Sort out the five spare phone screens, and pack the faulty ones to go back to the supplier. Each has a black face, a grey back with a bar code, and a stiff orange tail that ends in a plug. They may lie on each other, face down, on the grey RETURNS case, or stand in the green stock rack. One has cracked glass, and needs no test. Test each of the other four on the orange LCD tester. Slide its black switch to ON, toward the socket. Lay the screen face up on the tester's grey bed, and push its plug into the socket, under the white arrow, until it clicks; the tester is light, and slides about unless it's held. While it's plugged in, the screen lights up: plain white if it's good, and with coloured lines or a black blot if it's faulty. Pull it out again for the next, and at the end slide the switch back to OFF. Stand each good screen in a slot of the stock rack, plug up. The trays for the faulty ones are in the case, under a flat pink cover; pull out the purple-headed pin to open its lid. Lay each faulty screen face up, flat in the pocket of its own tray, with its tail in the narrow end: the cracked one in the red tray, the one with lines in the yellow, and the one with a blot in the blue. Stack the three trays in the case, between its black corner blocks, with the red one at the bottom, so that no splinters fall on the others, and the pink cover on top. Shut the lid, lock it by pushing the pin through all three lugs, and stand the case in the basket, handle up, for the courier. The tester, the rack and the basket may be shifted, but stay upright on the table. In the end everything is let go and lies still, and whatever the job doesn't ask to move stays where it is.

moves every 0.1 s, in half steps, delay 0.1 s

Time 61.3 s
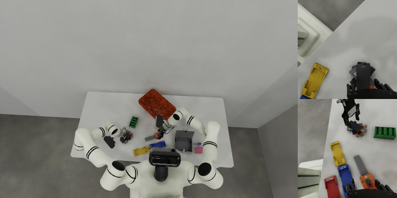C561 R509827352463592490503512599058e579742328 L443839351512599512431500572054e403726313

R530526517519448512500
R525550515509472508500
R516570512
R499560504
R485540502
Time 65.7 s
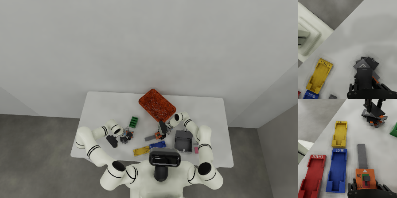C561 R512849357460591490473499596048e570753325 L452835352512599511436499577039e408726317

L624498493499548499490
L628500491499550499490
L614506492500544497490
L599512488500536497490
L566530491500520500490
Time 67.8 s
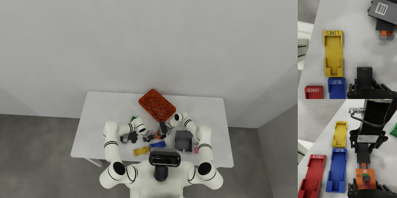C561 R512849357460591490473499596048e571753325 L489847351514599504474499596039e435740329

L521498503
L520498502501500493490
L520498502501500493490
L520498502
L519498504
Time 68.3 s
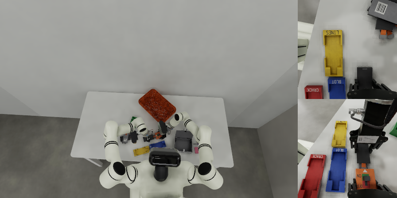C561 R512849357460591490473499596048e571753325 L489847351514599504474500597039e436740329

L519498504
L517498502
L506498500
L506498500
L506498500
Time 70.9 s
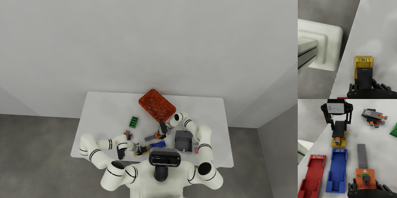C561 R512849357460591490473499596048e570753325 L476843326530595509474499597039e405740309

L493510496e498512490
L491504497e497508492
L491504495
L493504496
L493504496
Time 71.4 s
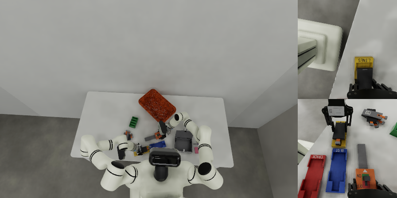C561 R512849357460591490473499596048e570753325 L476844326530595509474499597039e405742308

L494504497
L496502499
hold
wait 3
L497500500500502494490
L497502500501502490490
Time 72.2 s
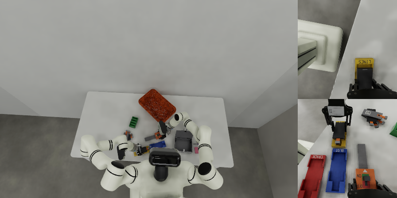C561 R512849357460591490473499596048e570753325 L476844326530595508475499597039e405742308

L493502502501498493490
L496500499
L497502500
L500504500e500514489
L500506500e501518487
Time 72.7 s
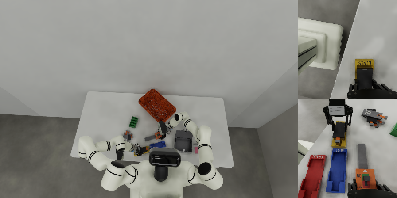C561 R512849357460591490473499596048e570753325 L475845326534594509476499597039e403742306

L501508496499498501490
L499506499
L500504500499500501490
L496506499499500504490
L496504499499500504490
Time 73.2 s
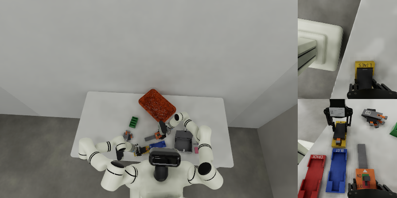C561 R512849357460591490473499596048e570753325 L474847326532594508475500597040e404744305

L497504500499500507490
L500504500497500509490
L504504501497502509490
L503504503497500509490e519518509
L504504501497500509490e519518506
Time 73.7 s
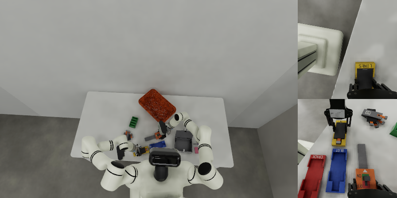C561 R512849357460591490473499596048e570753325 L473848326525597507475500597040e407745307

L504506498497500509490
L504502501
L506500503
hold
hold
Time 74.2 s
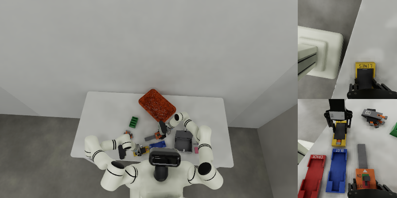C561 R512849357460591490473499596048e570753325 L473849325520598505475500597040e409748309

hold
hold
L499500501500500500514
L499500501500500500511
L500500500500500500508
hold
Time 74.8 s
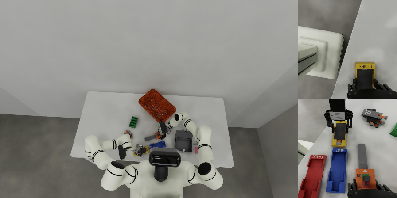C561 R512849357460591490473499596048e570753325 L473849326520598505475500597049e409747309

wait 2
L501500501
hold
L500488503
L501476501
L485470510500498500500
L470470518500496500500
L445478533503460503505
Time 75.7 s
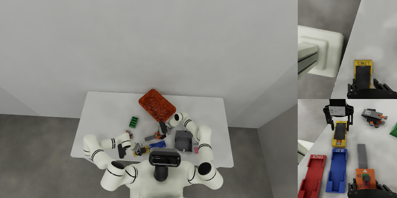C561 R512849357460591490473499596048e570753325 L472844327521598505474500597049e408745309

L431482539504428504505
L419488537506416503500
L419488540507412501500
L421490535508412497500
L425490534510414493500
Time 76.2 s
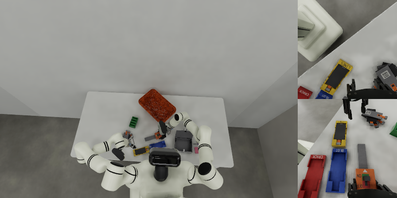C561 R512849357460591490473499596048e570753325 L455839339511597523419496558054e401745298

L437494524510428490500
L450496519508442491500
L472510507504468496500
L489520500501488499500e510524474
L497516497e508518483
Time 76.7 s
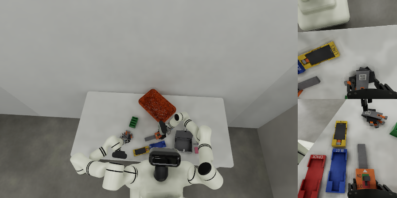C561 R512849357460591490473499596048e570753325 L443838345503594534401499511054e399750286

L500508497
hold
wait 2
L500512497
L498522496
L498526496
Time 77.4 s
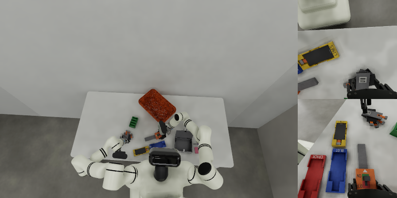C561 R512849357460591490473499596048e570753325 L443841345503594534400500510054e400753284

L500524500500498500500
L501514501
L504506498
L501502499500500500477
L499500499500500500477
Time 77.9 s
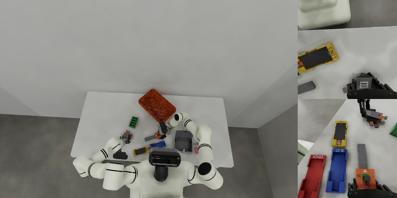C561 R512849357460591490473499596048e570753325 L443844345503594534400500509050e401755283

L499500499500500500485
L499500499500500500492
L501500499500500500492
L501500499500500500493
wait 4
L500492500
L500484500
R500500500500500500514 L497488503
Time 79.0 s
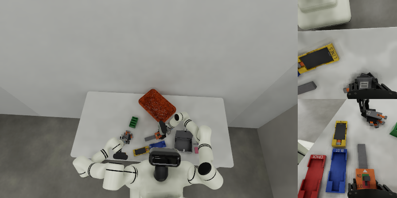C561 R512849357460591490473499596048e570753325 L443843344503594534400500509039e401755283

R500500500500500500513 L497496503
R500500500500500500511
hold
hold
hold
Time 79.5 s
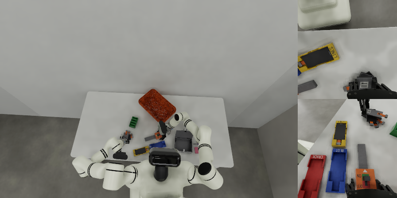C561 R512849357460591490473499596060e571753325 L443843344503594534400500509039e401754283

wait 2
R500500503 L499498504
R503486506 L518486501500498494490
R506470505 L538476494500498489490
R509460508 L567454486496494461490
R512460508 L581436480492488432490
R509446508 L578428475483484421490
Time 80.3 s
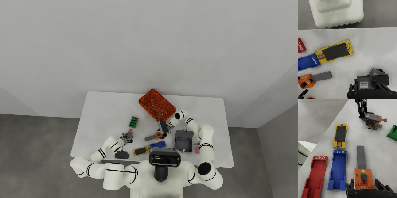C561 R513843357460591489473500596060e574750326 L454835343522592533403521506039e399751281

R506432508 L574432470477482422490
R503456508 L541454491487486452490e491484475
R506440497506496508500 L548452487480488448490
R505408486509494517500 L578434475469492428490
R514404470524488539493 L598420471457492417490
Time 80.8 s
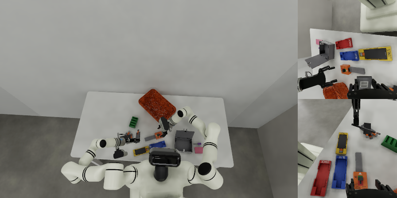C561 R512827357455589490471496596060e583746324 L470820338568570523430571491039e395746275

R522422452536482555493 L601418471457500417490
R533438435540486562495 L601416474456506421490
R529438434543490565500 L600416475456512424490
R527442430545496561500 L584426477464516436490
R522442430545500561500 L570438478468516449490
